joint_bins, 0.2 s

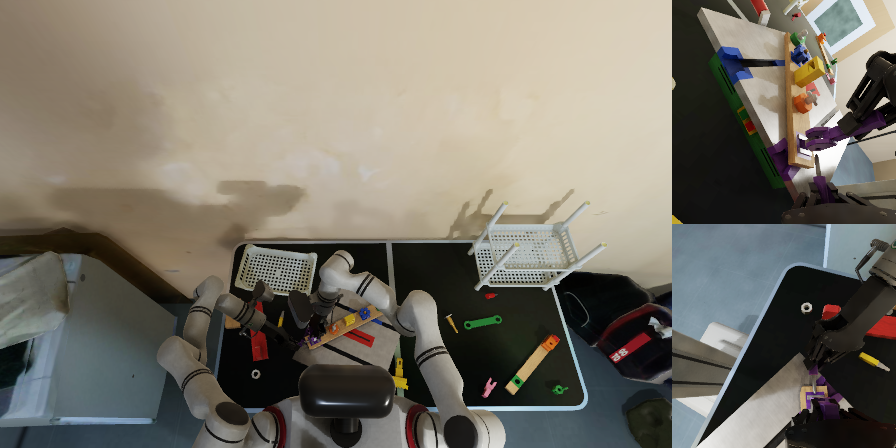R joints 94 112 -114 -39 -95 -91 120, 277 93 169, -26 24 -94, 89 44 -13, 14. L joints -37 -89 110 40 73 97 -122, 247 148 115, -33 -72 -61, -64 -31 71, 13. Camera -12 21 1329, 50 0 -87, 0 -100 0

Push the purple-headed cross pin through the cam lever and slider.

128 129 128 129 128 129 127 0 128 128 128 128 128 128 128 0
